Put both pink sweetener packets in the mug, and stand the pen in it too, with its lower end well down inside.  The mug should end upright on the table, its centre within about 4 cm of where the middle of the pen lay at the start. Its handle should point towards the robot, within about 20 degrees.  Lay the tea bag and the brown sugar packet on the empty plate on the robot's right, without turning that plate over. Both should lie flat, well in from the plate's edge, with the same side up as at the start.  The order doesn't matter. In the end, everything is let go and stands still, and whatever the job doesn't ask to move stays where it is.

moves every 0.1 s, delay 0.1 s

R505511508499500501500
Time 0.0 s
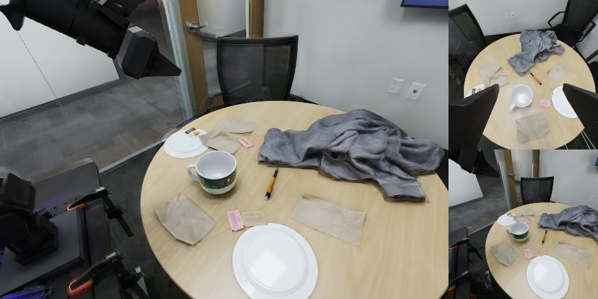C538 R472532359566563541552501415087

R510523516
R516539526498500503500
R519545532498500504500
R521550535497500505485
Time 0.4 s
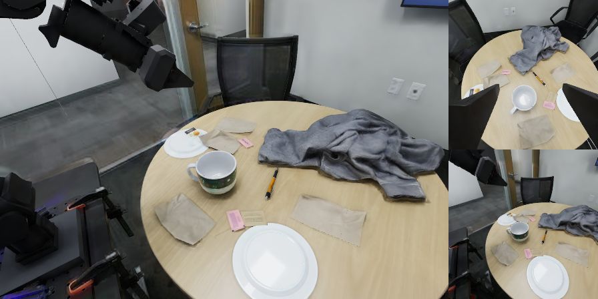C538 R477545368563566540553501415086

R521551535498500504485
R522551536498500504495
R522551537497500504508
R522550537497500504500
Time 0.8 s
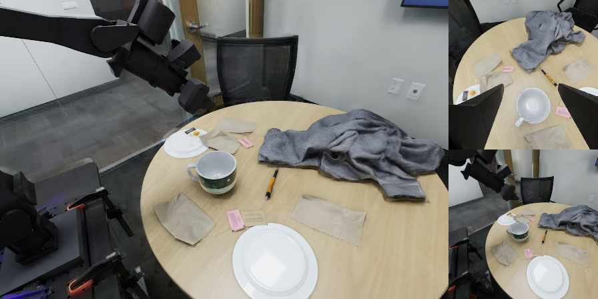C538 R486566382559571538553501415070

R522549537498500504500
R523549537498500504500
R523549537497500504500
R523548539498499503500
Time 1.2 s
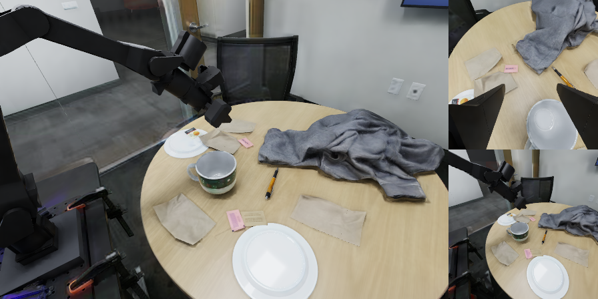C538 R494586397555576535553501415070

R523548538498500504500
R524549538497500504500
R523547539497500504500
R522544537498500503500
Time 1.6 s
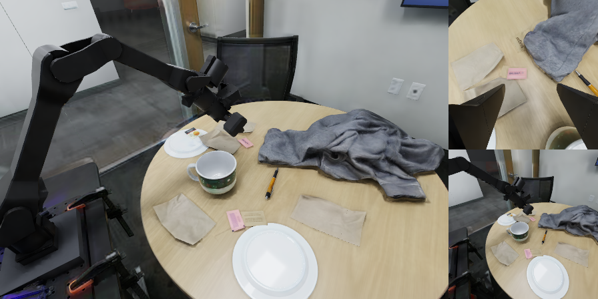C538 R503606413550580533553501415070

R520541535498500503500
R516532525498500503500
R511523518
R506511508
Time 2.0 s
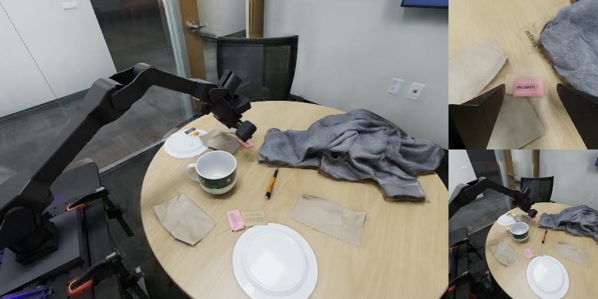C538 R509620424547583531553501415070

R502503503
hold
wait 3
R500511499
R500522498500501501500
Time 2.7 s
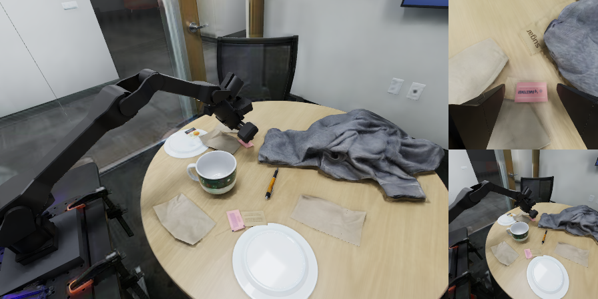C538 R510621424547582531553501415070

R501522497
R500517498
R501511500
R500511501
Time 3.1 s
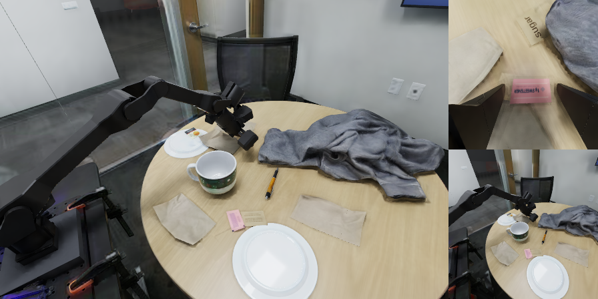C538 R510629423547583530552501415070

R500506501
R500503500
R499503500499500500477
R499502500500500500477
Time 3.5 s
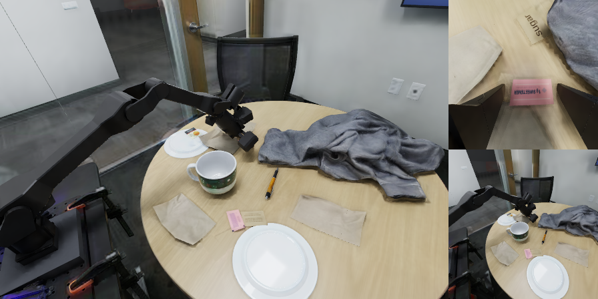C538 R511629423548582530551501414060

R499503500500500501488
R498503500
R499501501500500500495
R498502501500500500495
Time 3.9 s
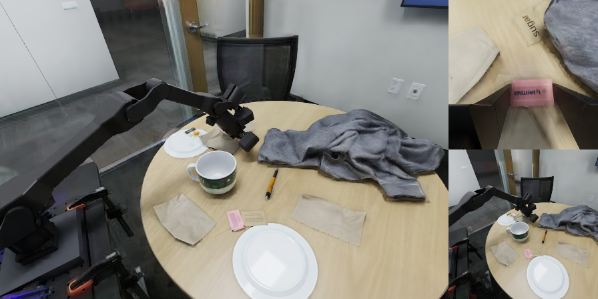C538 R511629423548583529551501414053

R497503501500500501505
R498502501
R498502501
R498502500
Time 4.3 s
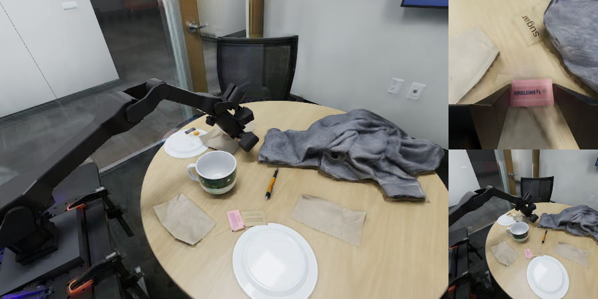C538 R511629423548582529551501414053

R498502501
R496487499498499503500
R495471498497499505500
R489458483494498509500
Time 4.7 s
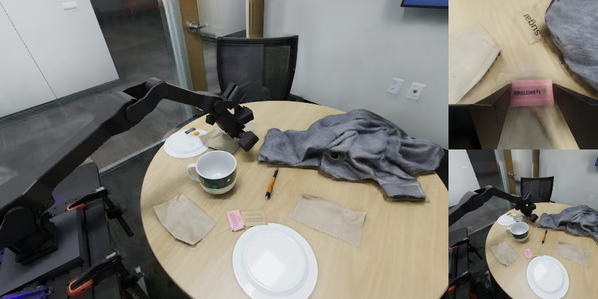C538 R509626423543586528552501415053

R484453468493498511500
R477460454491498513500
R473467449490498514500
R470475446490498515500
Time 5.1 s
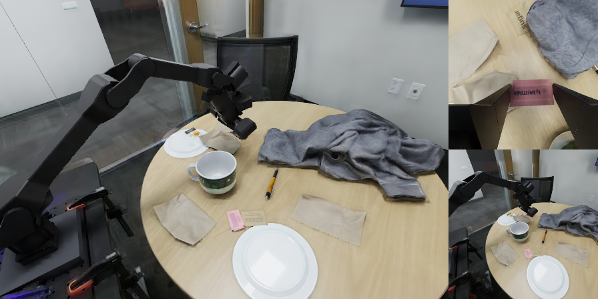C538 R501609407528594518554500416053

R471480443490498515500
R470491442490498515500
R469497442491498514500
R474503452493498511500
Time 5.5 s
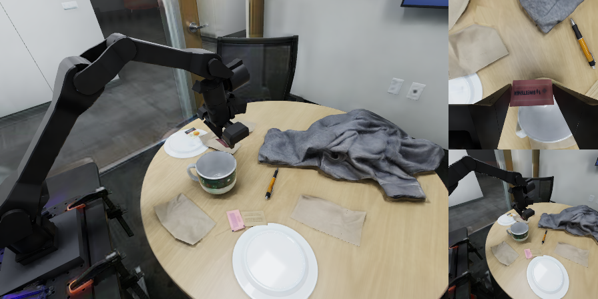C538 R489603384507600506556500417053

R479504461494498509500
R490503480496499505500
R497500493
hold
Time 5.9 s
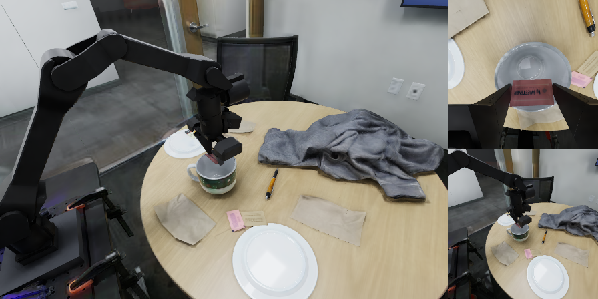C538 R484604374499600500558501418053

hold
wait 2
R502512499501501499500
R503525497501502498500
R502533497
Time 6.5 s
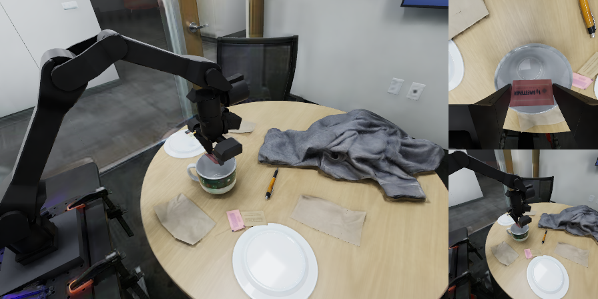C538 R485609374501600501557501418053

R501535499
R501531500
R499527500
R500515501500499500514
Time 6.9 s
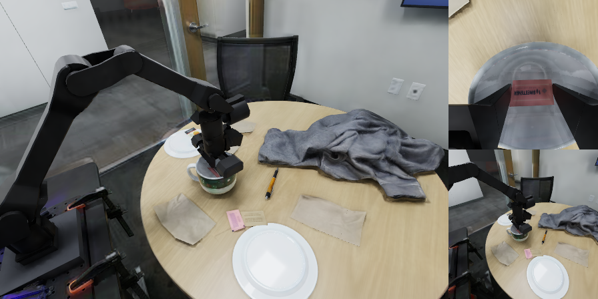C538 R485621374501600501556501417053

R499505500500499500507
hold
R500500500500500500495
R499501500500500501505
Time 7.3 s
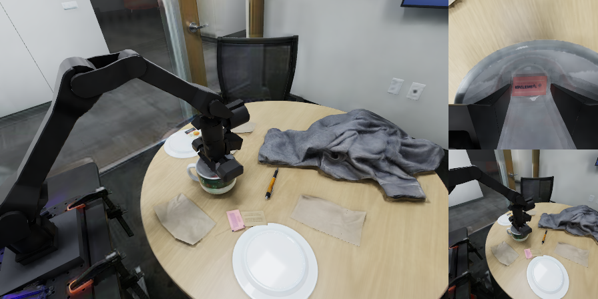C538 R485622374501600501556501417061

hold
hold
hold
hold
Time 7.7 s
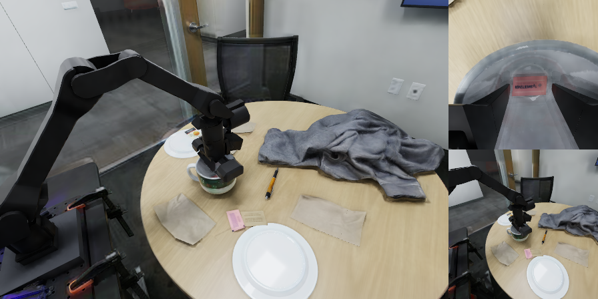C538 R485622374501600501556501417057

R500484500
R500468500
R499450503501499498500
R497441504502499497500
R489461527504498495517
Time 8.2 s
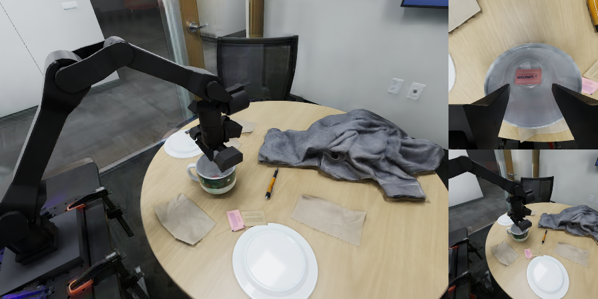C538 R485605375502600503557501418057

R480485550505497494517
R474505563505497494507
R476511562504498495500
R477516561504498495500
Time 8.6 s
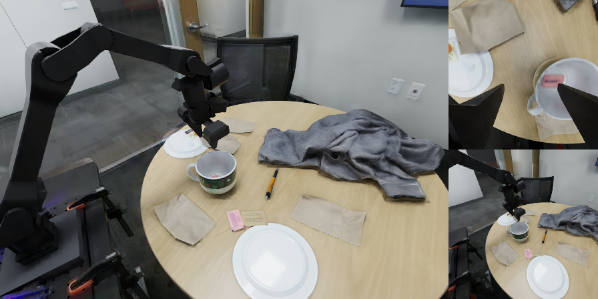C538 R476603396510599509561501420073

R477517562504498495500
R476518562504498495500
R476519561504498495500
R478518560505498494500
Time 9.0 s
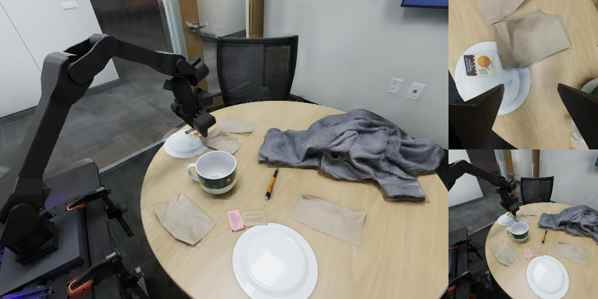C538 R466611421517597515563501422073

R478518559505498495500
R481515549504498496500
R485512539503499496500
R493508520
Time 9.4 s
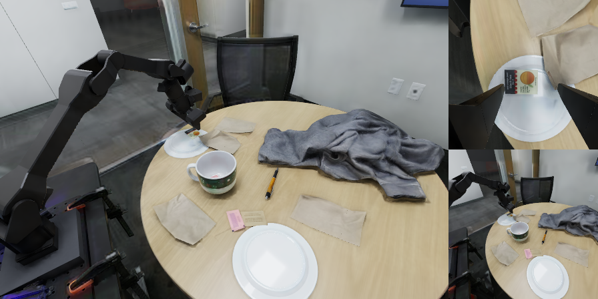C538 R458617440522595521566501424073

R498502506
R501500500
hold
hold
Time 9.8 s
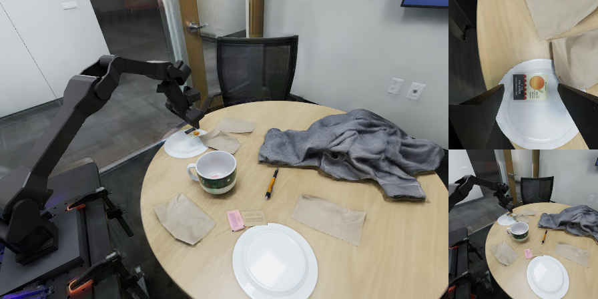C538 R458618442523595521565501424073

hold
hold
R499510498
R499520496500501500500
R498521496
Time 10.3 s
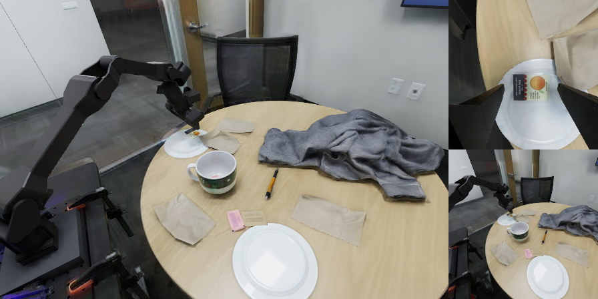C538 R457622441523595521565501424073

R499516498
R500511500
R500511500
R500507500
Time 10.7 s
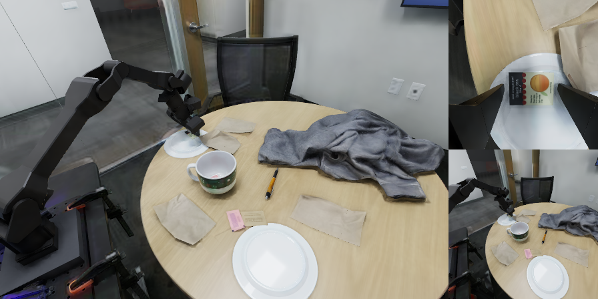C538 R457627441523595521565501424073

R500503499
R499501499500500501481
R499502499499500501481
R499502499499500501492
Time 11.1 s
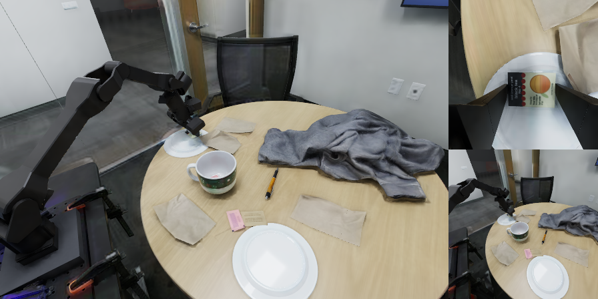C538 R458627441524595521564501424060

R499502500500500500495
R499502499500500500495
R500501499500500500495
R500502499500500501505
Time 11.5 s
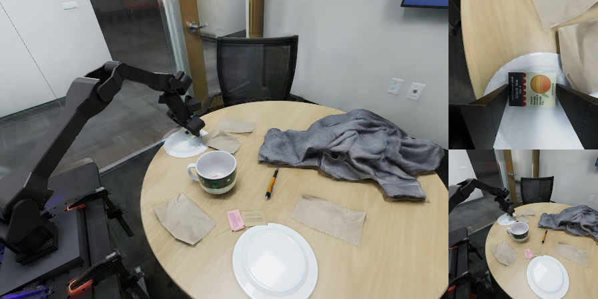C538 R458627441524595521564501424060

hold
hold
hold
hold
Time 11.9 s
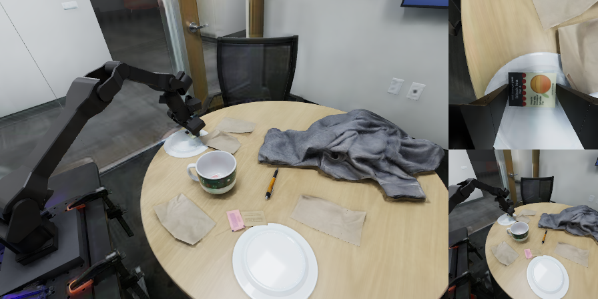C538 R458627441523595521564501424060

R502486498499505500500
R503470496499509500500
R522470483500518501500
R542477471501524501500
R554487461501528501500
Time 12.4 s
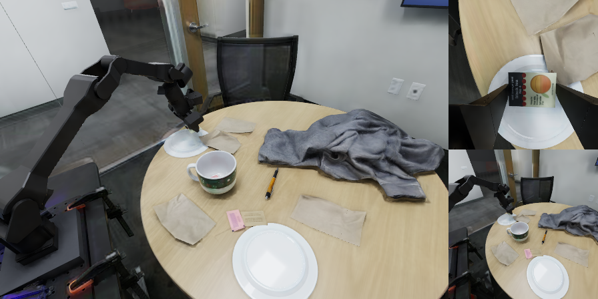C538 R465619435525596515546501411060

R554491460500527501500
R552492462501525500500
R554492461502525499500
R553493458504525498500
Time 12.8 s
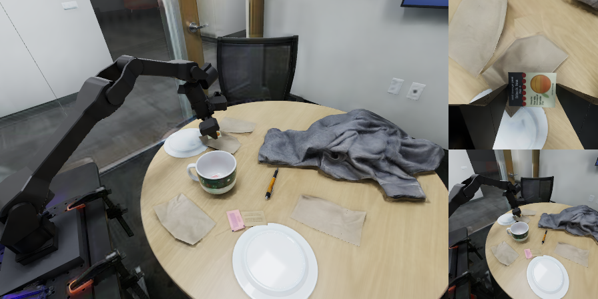C538 R486616419528596505512502401060

R552493457505526498500
R548494454505526498500
R546494451505527497500
R540497446504528498500
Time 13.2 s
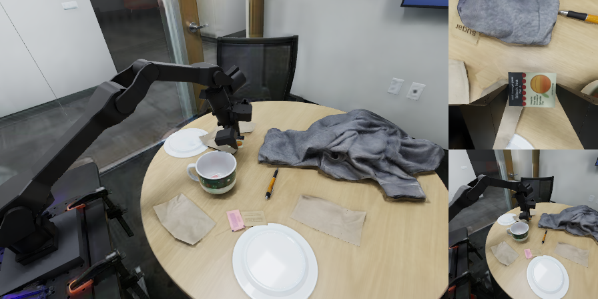C538 R506615401531595500476508403060

R536497443502528499500
R528498440501529501500
R523499438500529501500
R515502436499529502500
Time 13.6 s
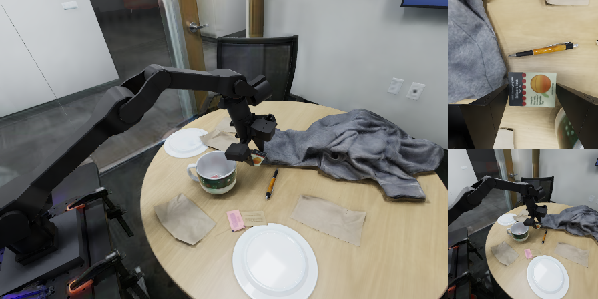C538 R518615378529595489440509421060

R510503434498529503500
R503505433497529505500
R500504434497528506500
R498505434498527504500
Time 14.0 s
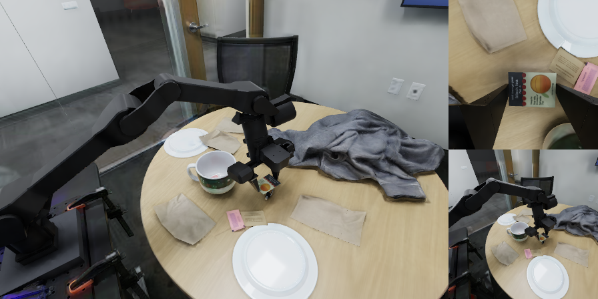C538 R520617352515596476414501450060

R497506433499527501500
R496506438499524499500
R496504444499522499500
R498502459499516499500
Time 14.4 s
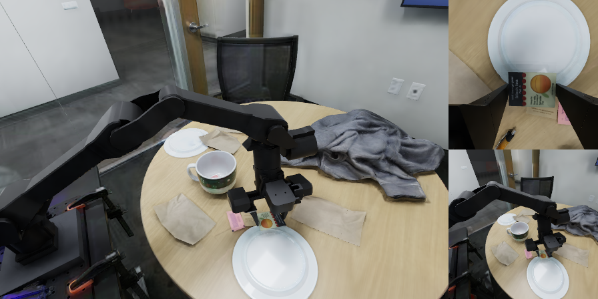C538 R518620327504596471402499482060

R499501471500511499500
R500500487500505499500
R501498495
R501498500
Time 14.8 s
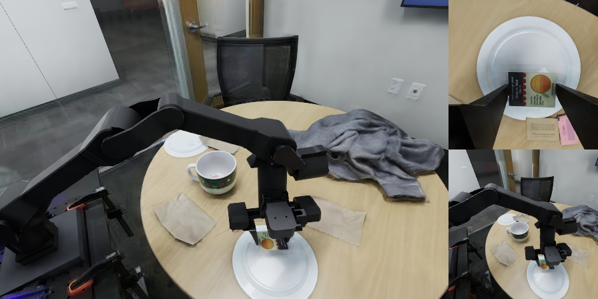C538 R518621320502595470400499492060

R501498500
R501498500
R502498500
R502498500
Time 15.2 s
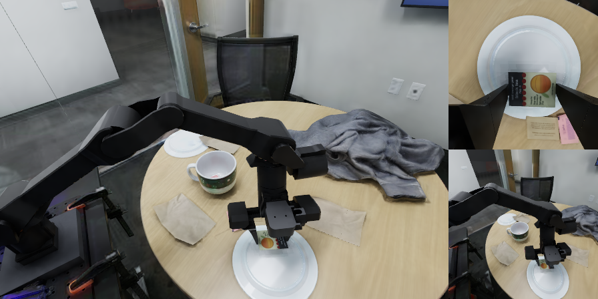C538 R518620320503595470400500491060

hold
hold
hold
R500508497
R499517493499499499500
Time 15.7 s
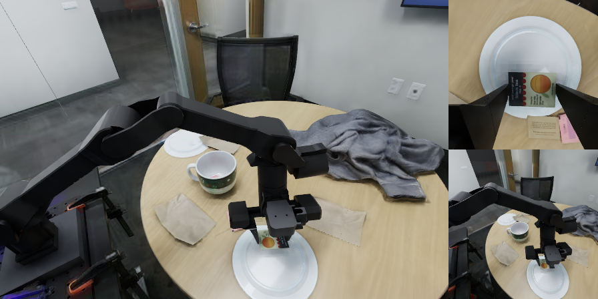C538 R518621320503595470400500492060

R499519494
R500515498
R501506500500500500515
R499502500500500501515
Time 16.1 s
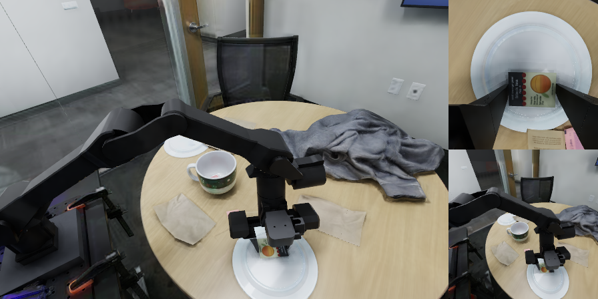C538 R518627318504595469400501491064

R500500500500500500511
hold
hold
hold
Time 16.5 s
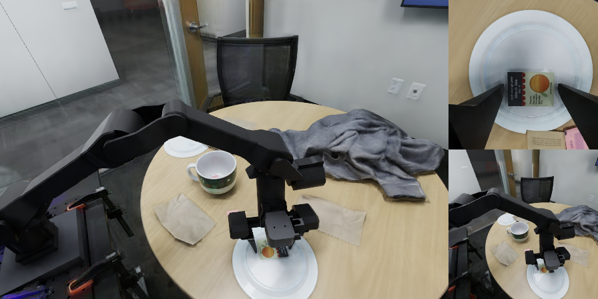C538 R518627318504595469400501491074

hold
R500487501502496501500
R499474502503492501500
R489477515507482503500
R477488529510474505500
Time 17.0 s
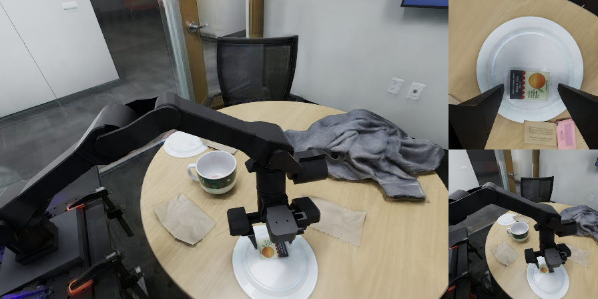C538 R517619319505596474402500480074

R468502541512470507500
R464508544512470506500
R466509540511474505484
R470509536510477505484
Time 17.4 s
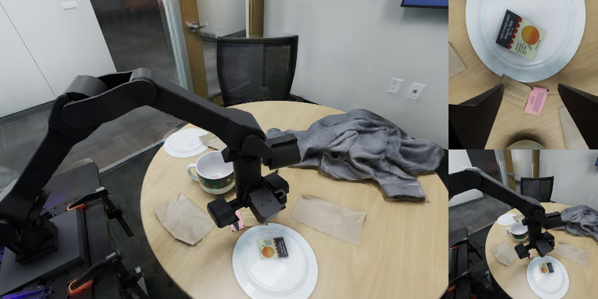C538 R503621336503600493418499442065

R479506526507483503493
R484504519505487502509
R493501509502494501500
R497500503
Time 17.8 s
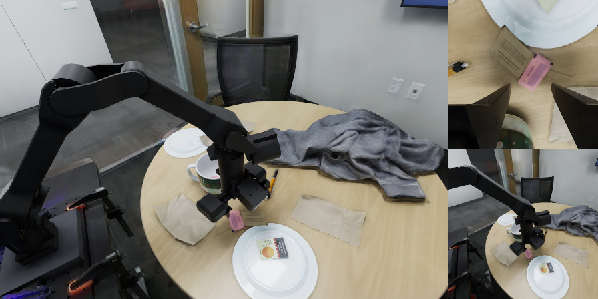C538 R496622344500600501430501428057

hold
hold
hold
R501509494500503500500
R503519489501505500500
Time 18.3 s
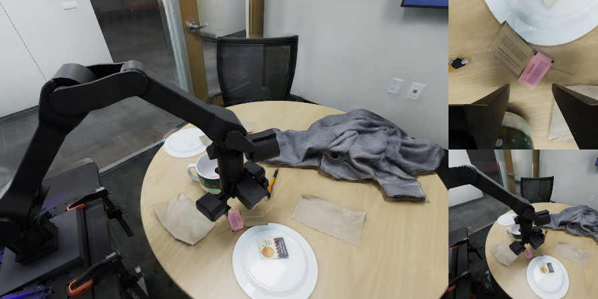C538 R497623344501600501429501429057

R502520489501505500500
R501516493500503501500
R500512498
R500511499
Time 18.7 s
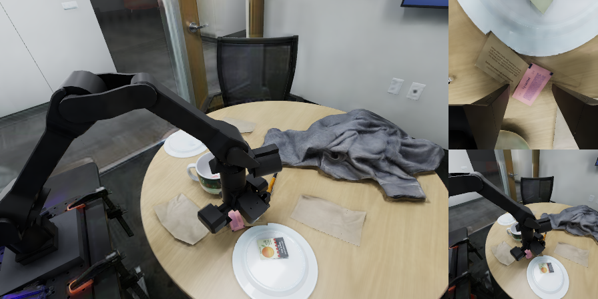C538 R497630341500600501426501433057

R500507500
R499504500
R499504499500500500490
R498504499500500501490
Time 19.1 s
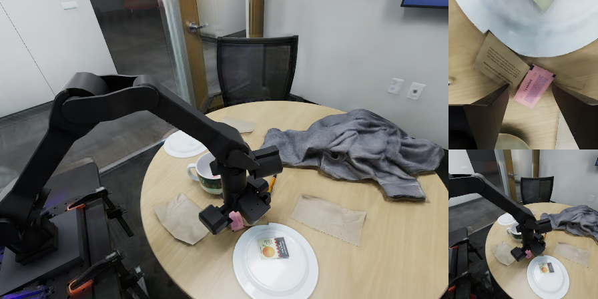C538 R498630341502600502426502433050

R497504499500500501487
R497503498499500501494
R497504499499500501485
R497504499500501502488
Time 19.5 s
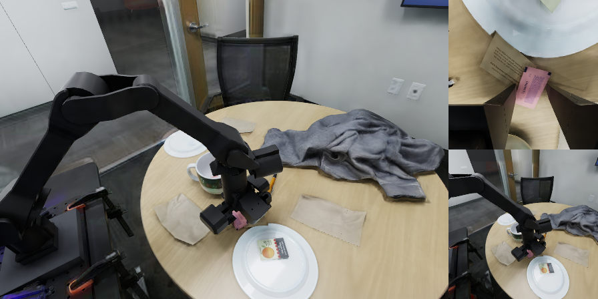C538 R499630341503600502426503433035

R497504498500500502493
R496504498
R496504499
R497504498
